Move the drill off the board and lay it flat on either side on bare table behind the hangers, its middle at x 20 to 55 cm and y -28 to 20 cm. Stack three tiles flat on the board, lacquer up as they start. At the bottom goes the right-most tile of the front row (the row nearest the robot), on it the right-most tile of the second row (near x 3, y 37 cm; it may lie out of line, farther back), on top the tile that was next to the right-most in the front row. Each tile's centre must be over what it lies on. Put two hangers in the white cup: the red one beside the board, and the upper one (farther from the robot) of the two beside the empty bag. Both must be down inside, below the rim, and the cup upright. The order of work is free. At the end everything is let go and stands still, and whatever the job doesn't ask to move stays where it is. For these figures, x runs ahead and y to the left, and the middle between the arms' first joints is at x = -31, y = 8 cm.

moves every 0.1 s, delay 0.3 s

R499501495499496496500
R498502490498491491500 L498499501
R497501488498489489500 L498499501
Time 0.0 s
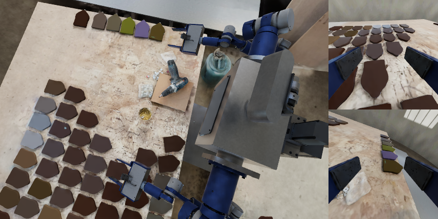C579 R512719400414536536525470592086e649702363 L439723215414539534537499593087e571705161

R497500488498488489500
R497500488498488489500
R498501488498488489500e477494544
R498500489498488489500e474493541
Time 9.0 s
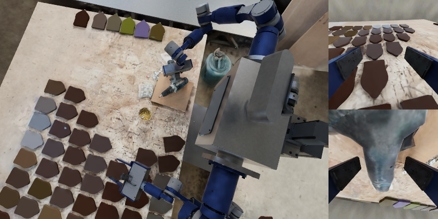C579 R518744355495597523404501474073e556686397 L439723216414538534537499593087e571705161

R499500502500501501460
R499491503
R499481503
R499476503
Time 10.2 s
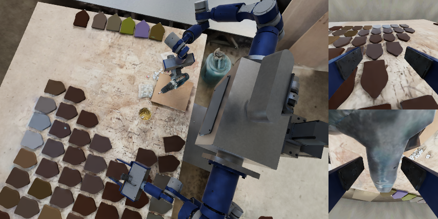C579 R518730356494597523403500475073e551681397 L439723216414538534537499593087e571705161

R497500501e499499500
R489501501500499500490e497497499
R479503499499497500490e495496498
R469504499498497500490e492494496
R460505501498496500490e490492495
R453505504499495501490e488490494
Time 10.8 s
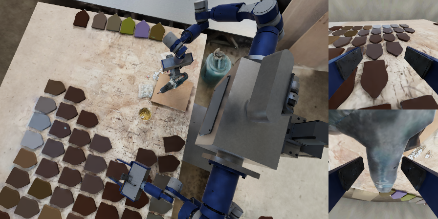C579 R514731356494597523404501473073e550680396 L439723216414538534537499593087e571705161

R448505507499494502490e487488494
R445506511500494502490e487487493
R444505516501493503490e486487492
R445504520501492503490e487486493
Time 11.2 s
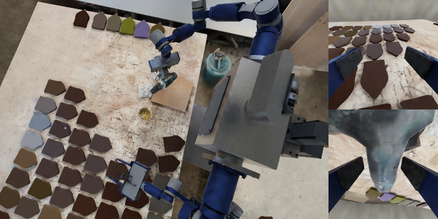C579 R494734357492598519406499465073e545676394 L439723216414538534537499593087e571705161

R448505525502493502490e487485492
R452504528503492502490e487485491
R458503529504492502490e489486492
R464502529504493502490e490486492
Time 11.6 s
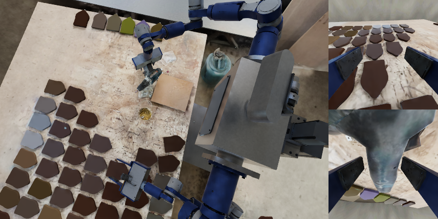C579 R470737366486597520411497454073e539670390 L439723216414538534537499593087e571705161

R470502528504493501490e491487493
R476501526504494501490e492488493
R482500521504495501490e494491495
R487500516503496500490e495493496
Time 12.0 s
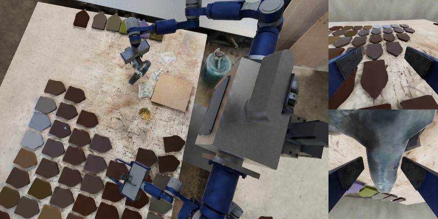C579 R454739379482595524418499443073e535665387 L439723216414538534537499593087e571705161

R493500510e497495497
R497500504e499498500
R499499501
hold
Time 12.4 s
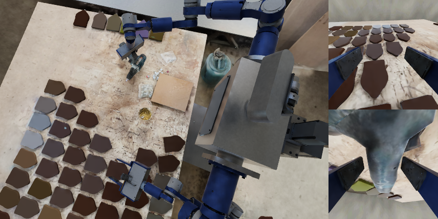C579 R449739386480594527422501438074e533661385 L439723216414538534537499593087e571705161

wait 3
R500501501
R500504500
R500505500
R500504500
R500503500
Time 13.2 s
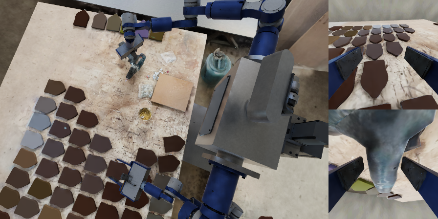C579 R448740386480594526422501438074e532661385 L439723216414538534537499593087e571705161

R500503500
R500504500
R500504500
R500504501
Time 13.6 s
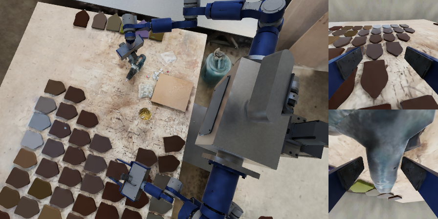C579 R448741386480594526421501438074e533662384 L439723216414538534537499593087e571705161

R500503501
R500503500
R500504500
R500504500
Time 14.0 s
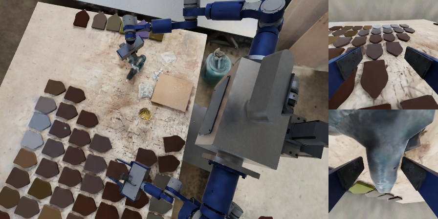C579 R449743386480594526421501438074e533663384 L439723216414538534537499593087e571705161

R500504500
R500503500
R500503500
R499504500
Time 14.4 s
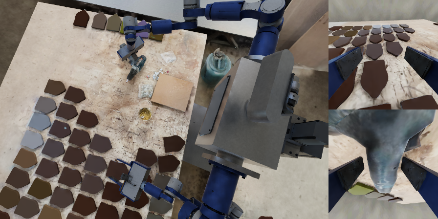C579 R448745386480594526421501438074e533663384 L439723216414538534537499593087e571705161

R500504500
R500504500
R500504500
R500504500
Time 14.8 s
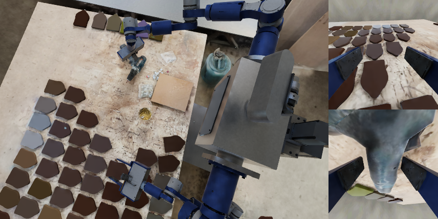C579 R449746386480594526422501438074e533663383 L439723216414538534537499593087e571705161

R500504500
R500504501
R500500500
R500500500
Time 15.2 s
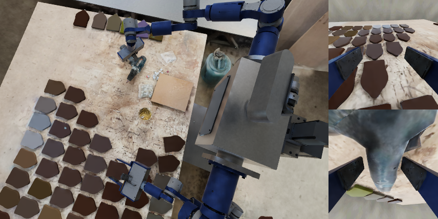C579 R448747386480594527422501437074e533664383 L439723216414538534537499593087e571705161

R500502501
hold
R500500500500500500514
R500500501500500500514
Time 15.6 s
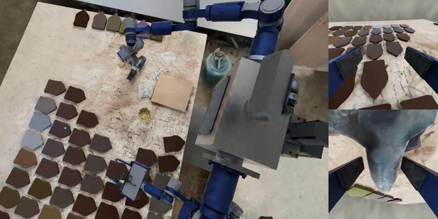C579 R448747386479594527422501437074e533664383 L439723216414538534537499593087e571705161

R500501501500500500509
hold
hold
hold
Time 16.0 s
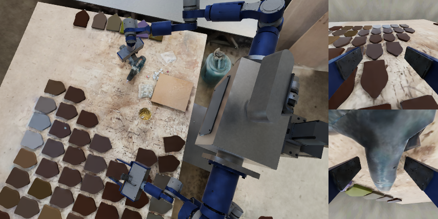C579 R447747386479594527422500437086e533664383 L439723216414538534537499593087e571705161

R504487496
R507473492
R507461492
R508453492
R505450494
R502450497
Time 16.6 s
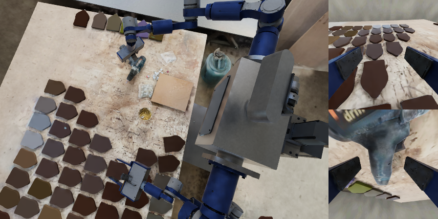C579 R450737382479594526422500437086e533661385 L439723216414538534537499593087e571705161

R501456499500500500460
R500463500500500500460
R500480501500500500463
R500495500500500500478
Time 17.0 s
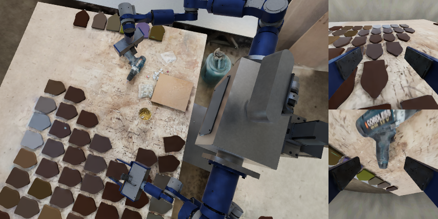C579 R451716380479594526422500437061e532654388 L439723216414538534537499593087e571705161

R500501500500500500495
hold
hold
hold
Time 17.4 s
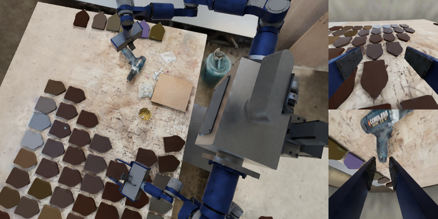C579 R451710380478594526422500437024e531650389 L439723216414538534537499593087e571705161

hold
R501501500e500501500
R502502498499502500500e501502500
R505505496498505500500e501505500
R507508494497507501500e502509501
R509511492496509501500e504512502
R511513491495511501500e504513502
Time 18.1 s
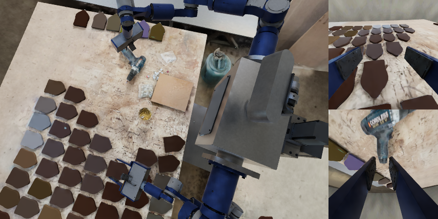C579 R452712379480595525420499440024e532652389 L439723216414538534537499593087e571705161

R513514490494513501500e505515502
R515516490493515501500e506517502
R516517489493517501500e507519502
R518517489493518501500e508520501
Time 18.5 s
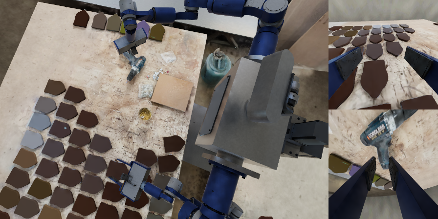C579 R456717375482596521411493455024e533657389 L439723216414538534537499593087e571705161

R520517488493519501500e509521501
R522517489493520500500e510522501
R522517489493521500500e511522500
R523517490494523500500e512522500
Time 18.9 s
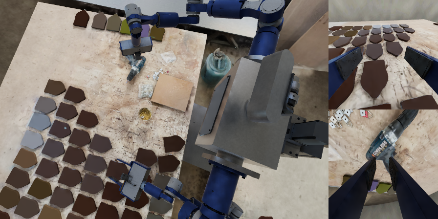C579 R464724370485598515402488483024e537666390 L439723216414538534537499593087e571705161

R525516490494523500500e513522500
R525515491494523499500e515522501
R525515492494524499500e515521500
R526514493495524499500e516521500
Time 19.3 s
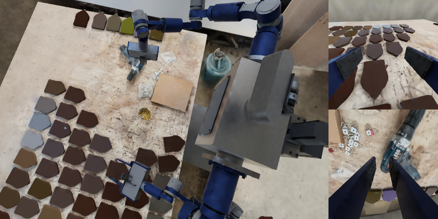C579 R474731365489599509403487520024e542675390 L439723216414538534537499593087e571705161

R526513494496524499500e517520500
R525512495496523499500e517519500
R525511496496522499500e517518499
R525510497497522498500e516517499
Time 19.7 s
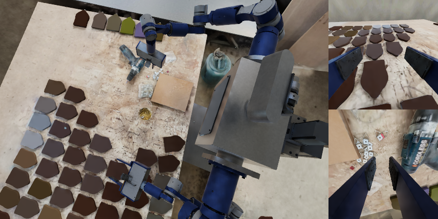C579 R485737362493600505417492556024e549684390 L439723216414538534537499593087e571705161

R523509497498521498500e515515498
R521508497498519499500e515514499
R520507498498517499500e515512499
R519506499499516498500e513510499
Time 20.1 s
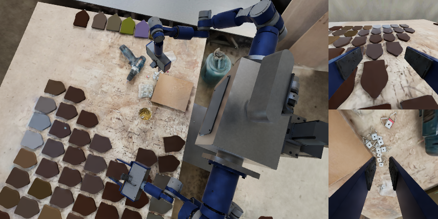C579 R496741361497600502441497581024e556691390 L439723216414538534537499593087e571705161

R517505499499514499500e511509499
R514504499499512499500e510508499
R511504499499509499500e507505499
R507502500500506500500e505504500
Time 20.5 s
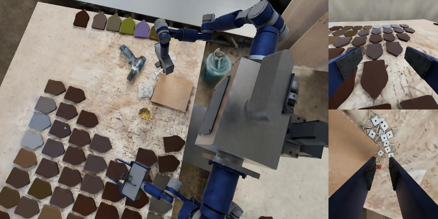C579 R504743360498600500463500593024e561696389 L439723216414538534537499593087e571705161

R504501500500504499500e502502499
Re500501499
hold
hold
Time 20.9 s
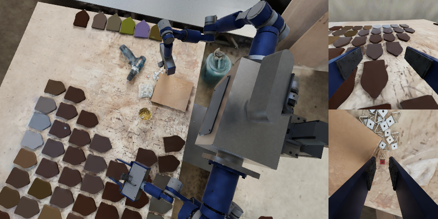C579 R507744360500600499473501596024e564698389 L439723216414538534537499593087e571705161

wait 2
R500502501
R501504501
R501504500500501500500
R500504500
R500504501
